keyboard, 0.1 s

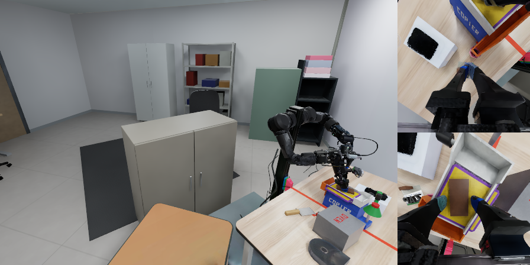R 822 692 850, 37 90 -24, -56 0 -83, 50. L 912 669 992, -13 88 -46, -95 1 30, 0. Camera 843, 0 39 92, 100 0 0

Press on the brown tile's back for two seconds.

R> r3
